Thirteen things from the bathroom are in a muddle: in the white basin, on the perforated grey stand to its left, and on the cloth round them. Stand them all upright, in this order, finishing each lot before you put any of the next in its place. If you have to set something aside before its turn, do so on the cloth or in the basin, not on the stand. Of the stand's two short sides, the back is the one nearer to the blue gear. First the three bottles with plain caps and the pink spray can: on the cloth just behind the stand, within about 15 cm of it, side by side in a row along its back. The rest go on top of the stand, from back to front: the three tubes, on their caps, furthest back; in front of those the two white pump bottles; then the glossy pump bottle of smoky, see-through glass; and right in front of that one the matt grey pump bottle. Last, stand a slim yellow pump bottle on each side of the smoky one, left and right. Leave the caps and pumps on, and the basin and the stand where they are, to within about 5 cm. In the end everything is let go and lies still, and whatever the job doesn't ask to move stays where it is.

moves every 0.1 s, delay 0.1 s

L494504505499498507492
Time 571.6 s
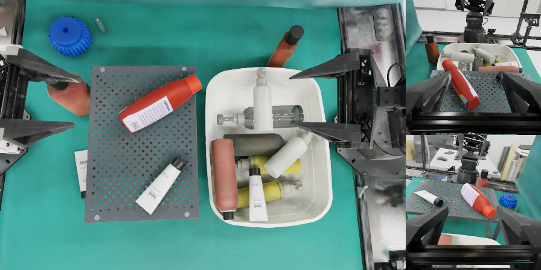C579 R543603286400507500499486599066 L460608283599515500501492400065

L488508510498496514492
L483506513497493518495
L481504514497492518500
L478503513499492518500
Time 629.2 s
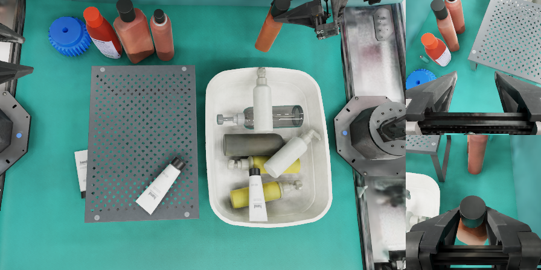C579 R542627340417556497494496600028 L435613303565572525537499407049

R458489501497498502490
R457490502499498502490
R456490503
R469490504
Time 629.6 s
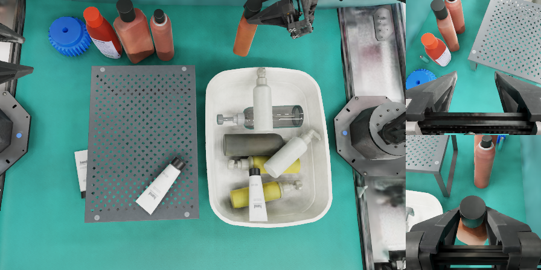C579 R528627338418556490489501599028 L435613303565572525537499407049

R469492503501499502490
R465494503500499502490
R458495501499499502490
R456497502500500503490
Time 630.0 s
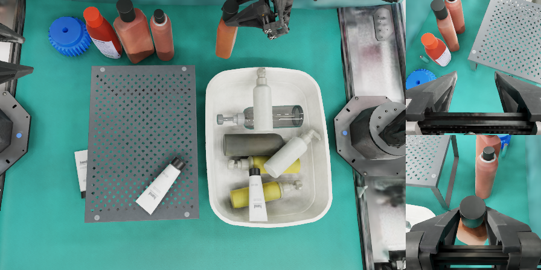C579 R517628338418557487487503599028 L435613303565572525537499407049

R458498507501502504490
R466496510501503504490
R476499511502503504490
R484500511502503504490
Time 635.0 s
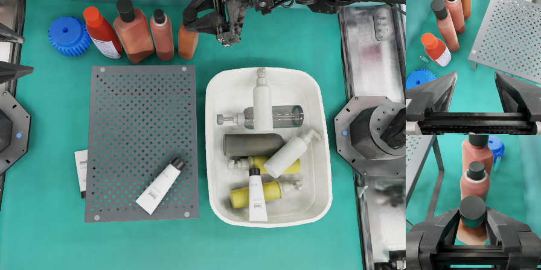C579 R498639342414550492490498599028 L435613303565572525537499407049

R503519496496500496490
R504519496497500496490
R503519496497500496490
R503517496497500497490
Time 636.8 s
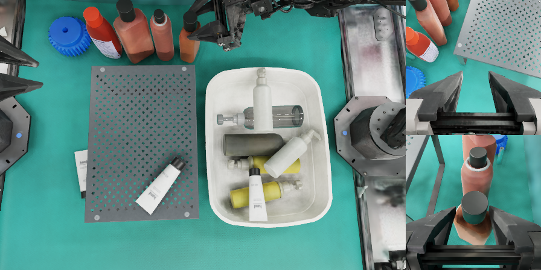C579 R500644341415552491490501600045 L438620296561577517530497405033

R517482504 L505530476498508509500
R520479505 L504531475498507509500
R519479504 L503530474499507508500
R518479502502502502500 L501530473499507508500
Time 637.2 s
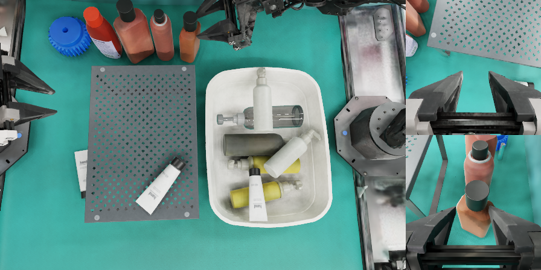C579 R505642341415553490490502599045 L440629287554584508521496402033

R517480498502504502500 L500531472499507508500
R515480497503504502500 L500530473500507508500
R513481494504508502500 L498530473500507507500
R512482490504511502500 L497531472500507507500
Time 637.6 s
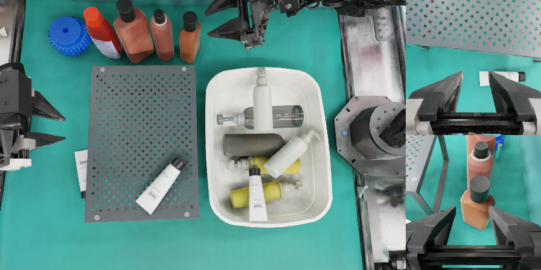C579 R511638340415552495494500600045 L440639277547588503514496401033

R510482486505511503500 L496530472500507507500
R510483483505511502500 L496531472501507506500
R513483483505513502500 L495531472502507506500
R513484485505513502500 L496530472502507505500
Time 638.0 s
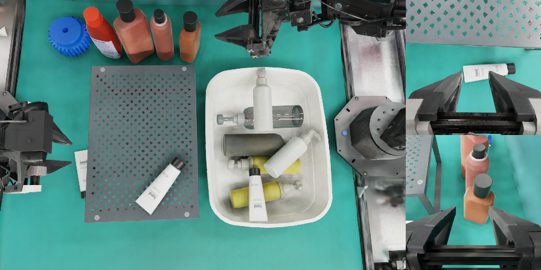C579 R516633336414551510509495600045 L440649267540592499507496400033

R517482485505514501500 L499531474502508504500
R521480483505516500500 L504532475503509503500
R517484488504512500500 L503523484503507501500
R519485486501510499500 L506526490502505501500
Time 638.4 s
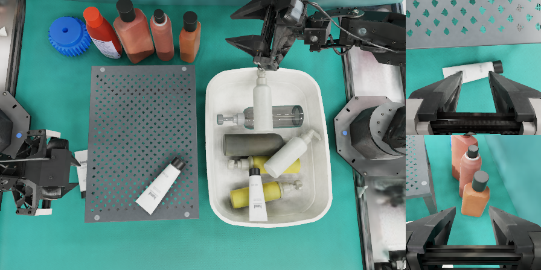C579 R522628331418549528525489596045 L440659257536593498499498400033

R524485485500511498500 L510531493501503500500
R520486487501508498500 L508528497
R519486487500506498500 L504515501
R515491491499503497500 L500505503
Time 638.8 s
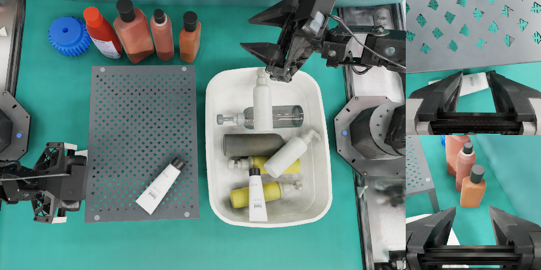C579 R530623326422550538536487592045 L444668253535593497494499400033

R520488487496504497500 L497502505
R520490486495505497500 L497501505
R525487482494504497500 L497501505
R528486481494502495500 L497501505
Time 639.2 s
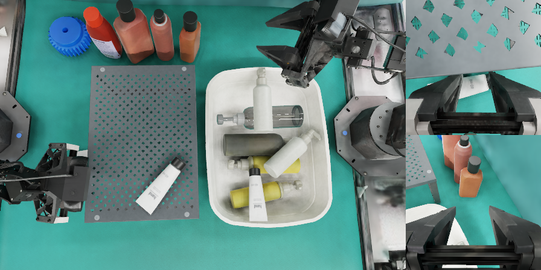C579 R538619322427555540541488590045 L444669254535594497494499400033

R529484482494501495500 L498500503
R529484481493500495500 L499499502
R528481480493498496500
R525480481493498497500
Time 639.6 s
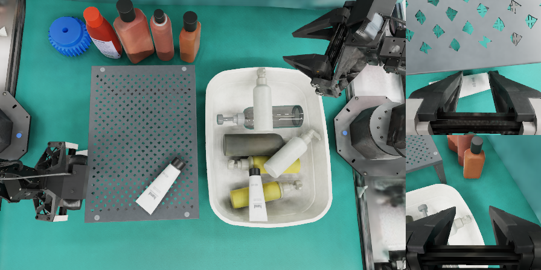C579 R549616315432563536542493591045 L444669254535594497494499400033

R516484488495498499500
R512486490497498499500
R512486491497498499500
R512487492498498499500
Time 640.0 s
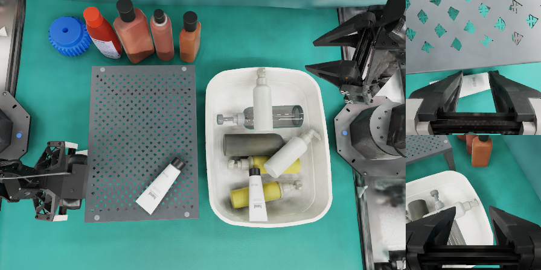C579 R556613310433568530539498592045 L444669255535593498495499400033

R509488494498498500500
R507489497
R505489498499500500500
R504490498
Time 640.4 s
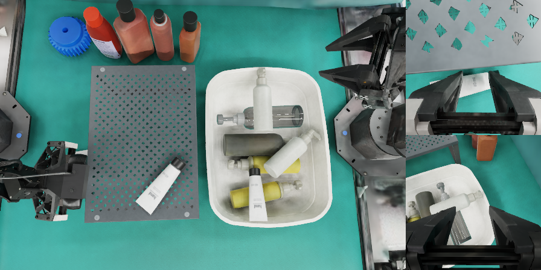C579 R561611307433569526537501593045 L444669255535594498495499400033

R503490498500499499500
R503491498
R503491498500499500500
R500492500
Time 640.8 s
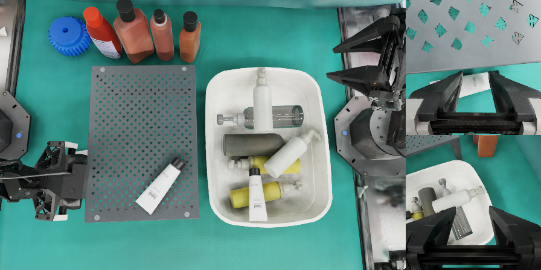C579 R563610305433570524536502593045 L444669255535594498495499400033

R498493502
R497494503
R497493503
R497494504
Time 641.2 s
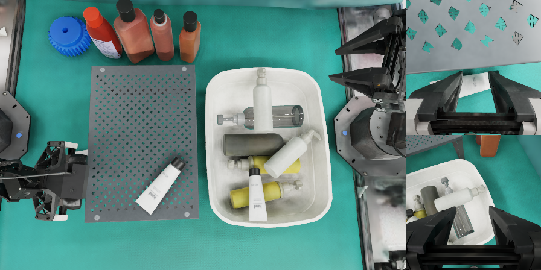C579 R564610304433570523535503593045 L444669255535594498495499400033

R497493504
R498496503
R499499502
R499499501
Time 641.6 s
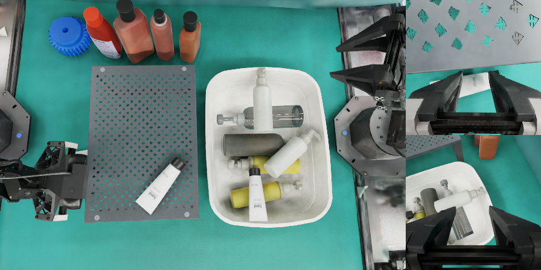C579 R563608305432570524536502593045 L444669255535594498495499400033

hold
hold
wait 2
L502506500
L503511500
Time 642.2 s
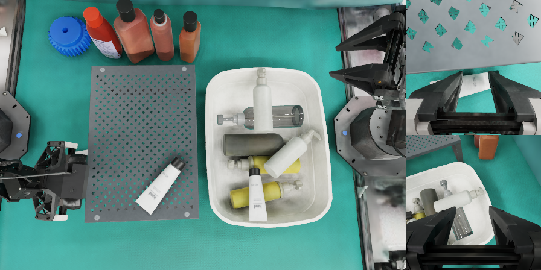C579 R563608305433570524536502593045 L444669255535594498495499400033

L505514500
L506515501
L506515502
L507515501
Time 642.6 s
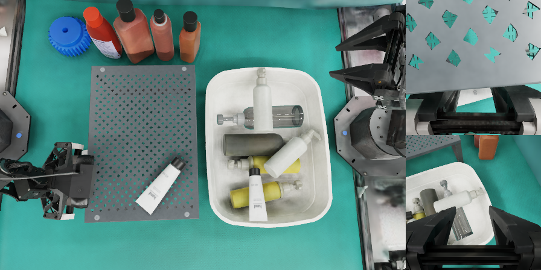C579 R563608305433570524536502593045 L446673255536593498495499400033

L506515500
L506516499
L505510499
L503504499
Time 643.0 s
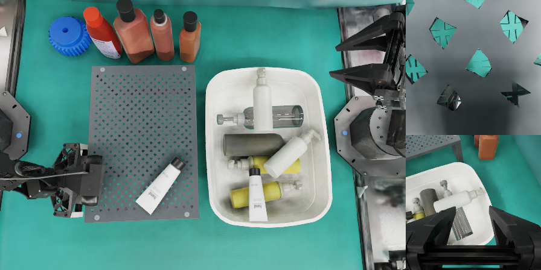C579 R563608305433570524536502593045 L447678255536593498496499400033

L502501499
L501502499
L501502500
hold
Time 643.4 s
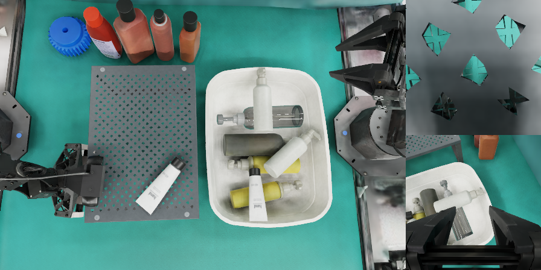C579 R563608305433570524536502593045 L448679255536593498495500400033

L497501500
L492501500
L488502500
L485501500
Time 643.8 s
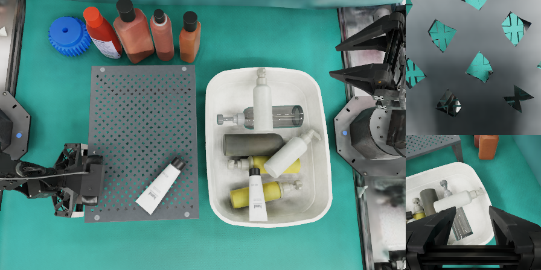C579 R563608305433570524536502593045 L447678255536593498496499400033

L484502500
L484502501
L484501501
L484501501
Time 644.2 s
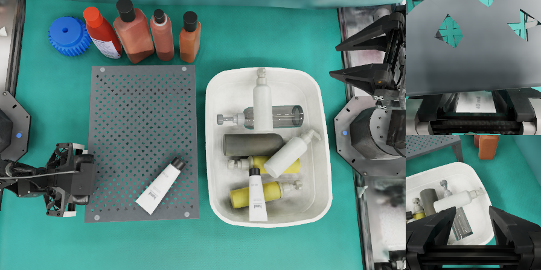C579 R563608305433570524536502593045 L443678255537593498496499400033

L483502501
L484502501
L484502501
L484501501
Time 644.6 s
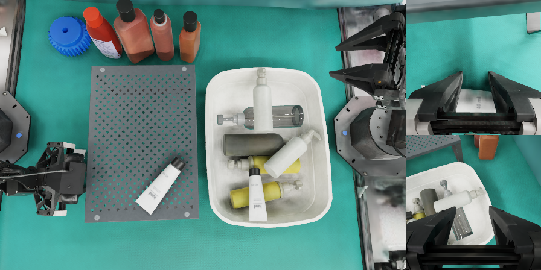C579 R563608305433570524536502593045 L438678256536593498496499400033

L484502501
L484501501
L489501501
L494501500
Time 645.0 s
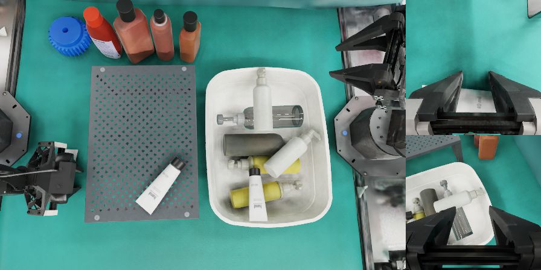C579 R563608305433570524536502593045 L434679256536593498496499400033

L496501500
L497501500
L497496500
L496491500
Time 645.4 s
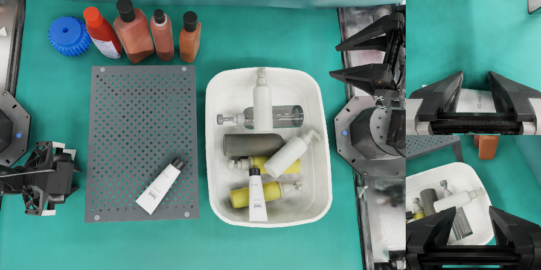C579 R563608305433570524536502593045 L433678256536593498496499400033

L496487500
L498485499
L499484498
L500483497
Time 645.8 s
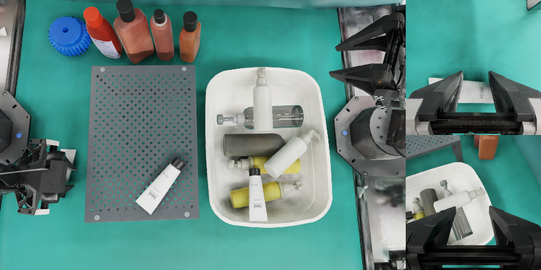C579 R563608305433570524536502593045 L431675257535594499495500400033

L502487495
L502493495
L503496495
L503497495
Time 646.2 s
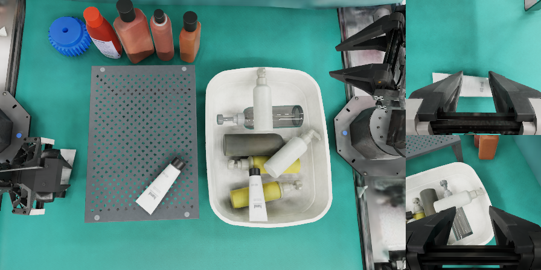C579 R563608305433570524536502593045 L430672257535594499496500400033

L503497496
L504496495
L503498497
L502499498
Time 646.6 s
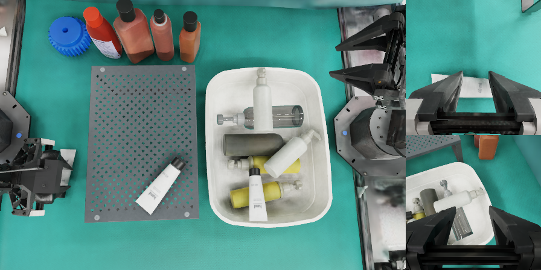C579 R563608305433570524536502593045 L431671257535594498496500400033

hold
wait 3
L497499503498493502500
L495497504495486505500
L495496506493480507513
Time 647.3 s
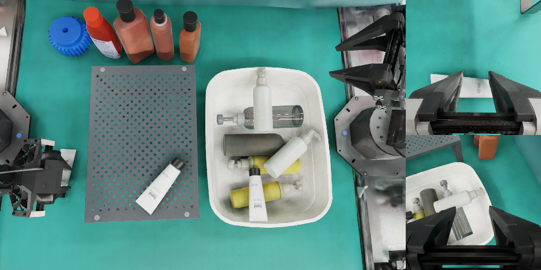C579 R563608305433570524536502593045 L431671256534594498499498400033

L496495507493477507513
L495495508493476507508
L495495507493476507500
L494496507492476507500
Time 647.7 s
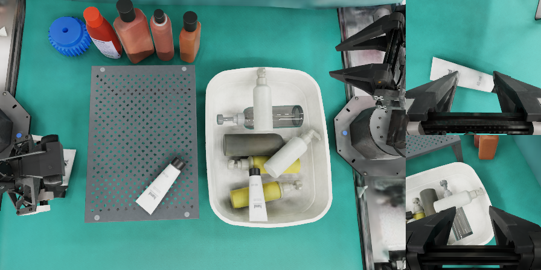C579 R563608305433570524536502593045 L428669257526596498524492403045

L494497506492477508500
L494496505492477508500
L493497505493477508500
L493496504493477509500
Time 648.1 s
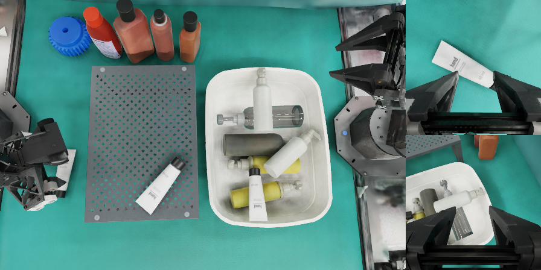C579 R563608305433570524536502593045 L426668258518598496549487414045

L493496503493477509500
L494496502493477509500
L493497502493477509500
L492497501493477508500
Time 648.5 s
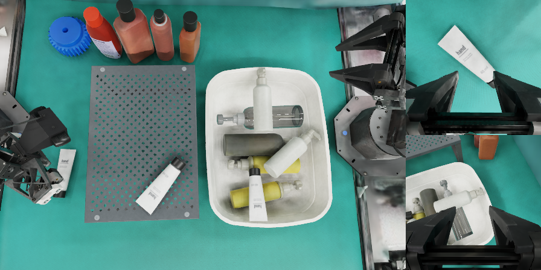C579 R563608305433570524536502593045 L423667258509599491571487430045

L491498501492477508500
L491499500492478508500
L492499501493477509500
L494499501493477510500
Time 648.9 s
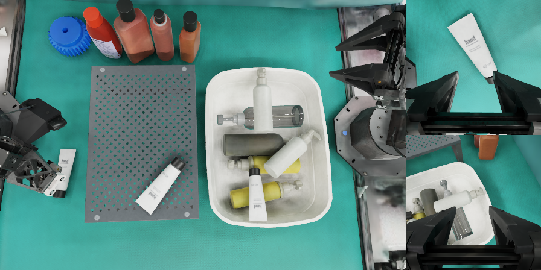C579 R563608305433570524536502593045 L421665257503599484587489451045

L497497500493477510500
L503496499494477509500
L506496498494477510500
L506500497495483508500
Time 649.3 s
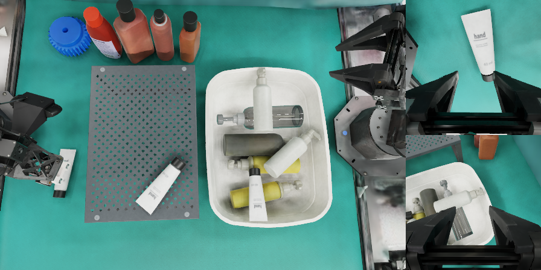C579 R563608305433570524536502593045 L421664256498597477597496476045

L504504498497488506500
L503507498498491504500
L503508497498492504500
L503507498498492503500
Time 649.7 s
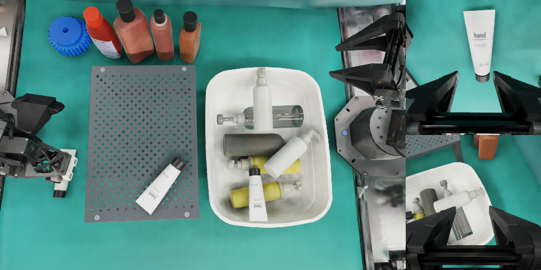C579 R563608305433570524536502593045 L423665254495596473599502488045

L503507498498492503500
L502504499498494502500
L501502500499496502500
L500500501499497501500
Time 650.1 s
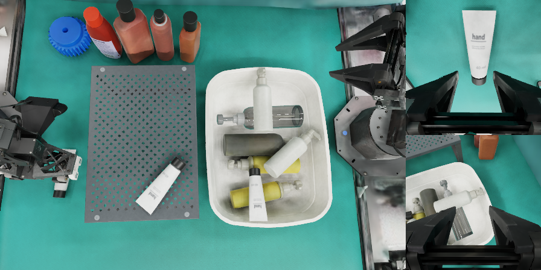C579 R563608305433570524536502593045 L424667253494596472600504493045

hold
hold
L498500501
hold
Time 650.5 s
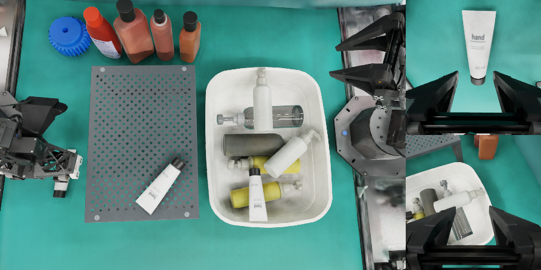C579 R563608305433570524536502593045 L425667254494596471600504494045

hold
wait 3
L498501500
L499505498501501500500
L500510496502503500500
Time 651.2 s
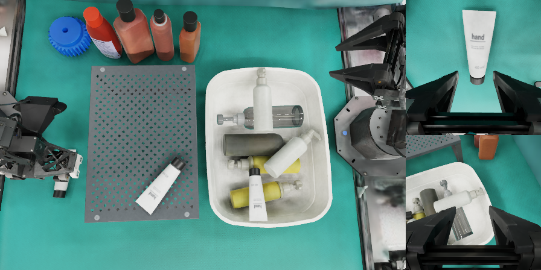C579 R563608305433570524536502593045 L425667254495595471600504495045

L501512494502502499500
L501512494
L500512495
L499512496
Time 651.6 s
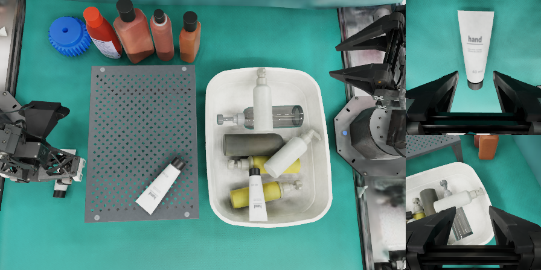C579 R563608305433570524536502593045 L426670252495596472600503495045

L498510496
L498509497
L498509496
L497510496
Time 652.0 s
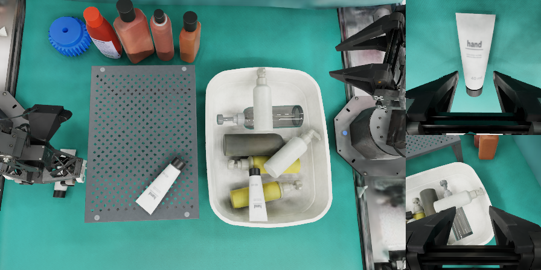C579 R563608305433570524536502593045 L426674252495596473600504496045

L498508497
L497507498
L498505498
L499503498
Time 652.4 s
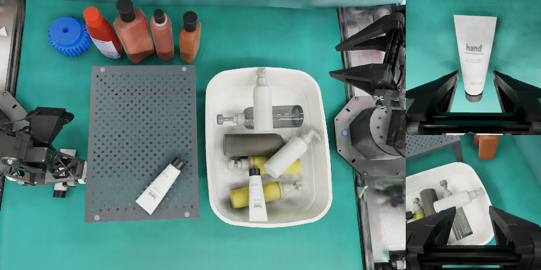C579 R563608305433570524536502593045 L426676251496596473600504496045

L497502498
L497501498
L497501498
L498501499500502499460
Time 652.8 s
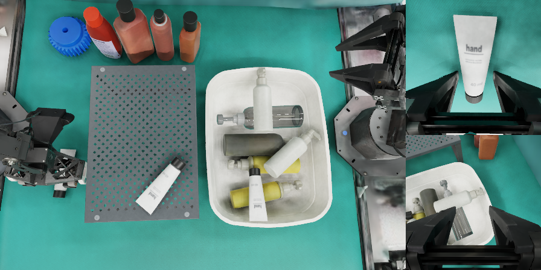C579 R563608305433570524536502593045 L425676251495596473600504496045

L499501499500501499460
L499501500500501500469
L500500500500501500474
L499501500500500500474
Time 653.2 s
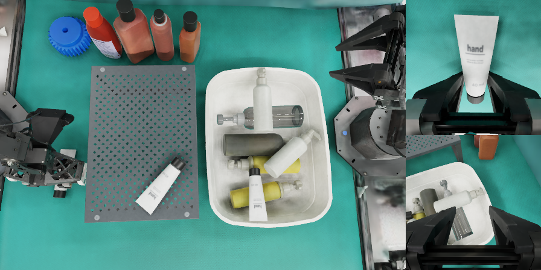C579 R563608305433570524536502593045 L425677251496596473600503495027

L499501500500500500474
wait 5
L498490500
L496479501500499501490
L496471502501500501490
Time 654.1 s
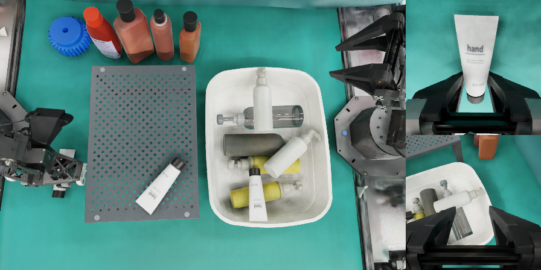C579 R563608305433570524536502593045 L424675251495596473600503494027

L499468502
L497472506506504500490
L493476511510506500490
L493480516514508498490
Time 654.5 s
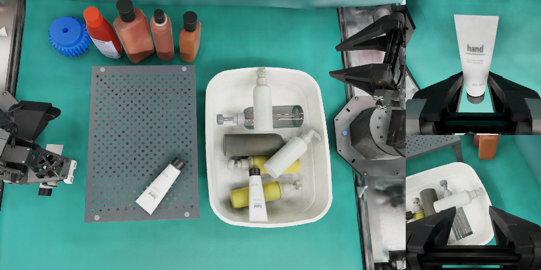C579 R563608305433570524536502593045 L420667253492597477599506492027

L496482520516508497490
L506479523518507495490
L514475525518506494490
L525465528519505491490
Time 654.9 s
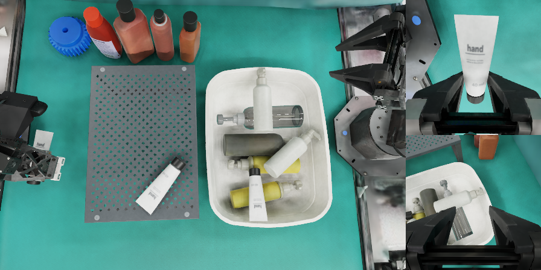C579 R563608305433570524536502593045 L418661261492600498598507484027

L532459530520504490490
L537454532521502489490
L539453532521501489490
L537456533522501490490
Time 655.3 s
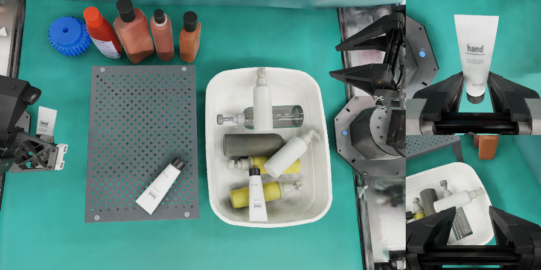C579 R563608305433570524536502593045 L427650272502598522598502479027

L535459532522500490490
L534463530522500490490
L534465529522500490490
L535468527522500490490
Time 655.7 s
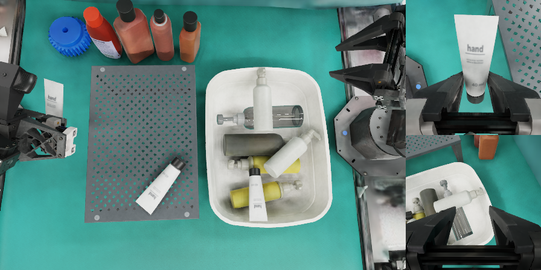C579 R563608305433570524536502593045 L437639283512588546597499477027

L536469526523500491490
L526477517515499493490
L527479516515498493490
L532478519517498492490
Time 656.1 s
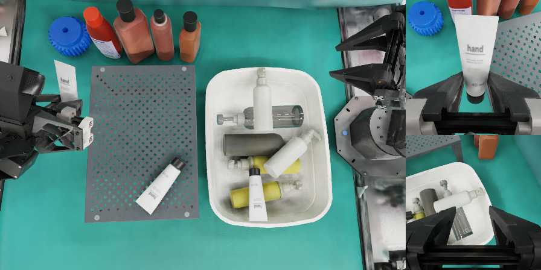C579 R563608305433570524536502593045 L447632291518574564597498475027

L528482516514498494490
L530483518515497494490
L535483520518496494490
L528485517514496494490
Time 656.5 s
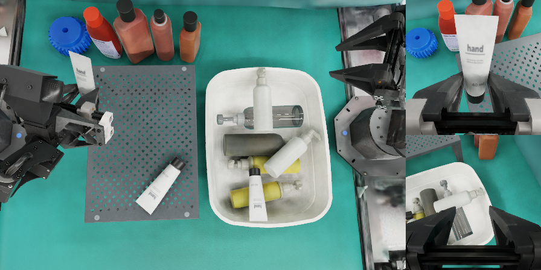C579 R563608305433570524536502593045 L456629296520561577597498476027

L529487518516496495490
L534487519519496495490
L526488516514497495490
L524490515514497495490
